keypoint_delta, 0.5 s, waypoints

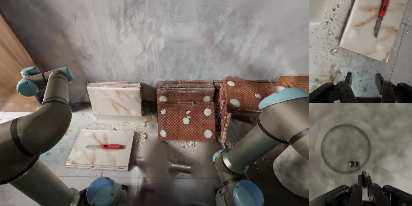R 788 697 307, -30 95 -8, -89 -31 -34, 11. L -615 712 522, 8 96 -28, 26 -29 -92, 49. Camera 930, -2 74 67, 100 3 0

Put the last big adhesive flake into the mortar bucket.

R478644503489496497508502504 L500500500499501504501499496
